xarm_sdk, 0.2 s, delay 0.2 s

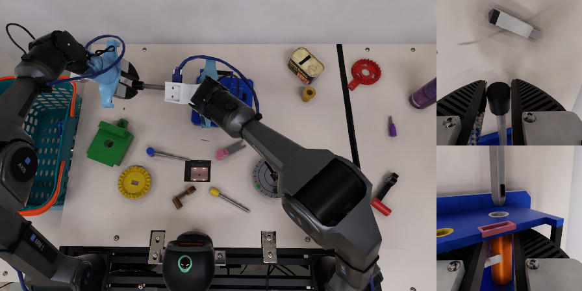R 453 11 52, 52 8 -85, 85 -9 51, 24. L 477 221 47, 24 -27 -93, 96 -10 27, 24. Camera 109 -27 685, 29 1 -96, 1 -100 -1
right.set_servo_cartesian([452.7, 11.4, 51.9, 148.9, -6.4, 88.0])
right.set_gripper_position(218)
left.set_servo_cartesian([476.8, 220.7, 47.3, 163.7, 13.6, 80.3])
left.set_gripper_position(218)

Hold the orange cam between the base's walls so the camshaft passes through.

right.set_servo_cartesian([453.8, 9.5, 52.6, 149.0, -6.2, 87.8])
right.set_gripper_position(0)
left.set_servo_cartesian([473.8, 212.1, 46.9, 164.7, 12.4, 80.1])
left.set_gripper_position(0)
